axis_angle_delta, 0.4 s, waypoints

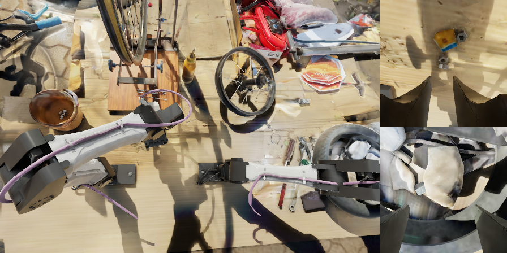R -51 -762 94, 13 -44 -89, -97 -26 -1, 85. L 116 46 18, 13 5 -99, 21 -98 -2, 28. Camera -6 0 712, 26 -13 -96, -3 -99 12

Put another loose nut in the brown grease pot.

right gripper: 8.5
left position: -0.1 -0.2 -1.3; rotation: -0.97 0.02 -0.24 0.4
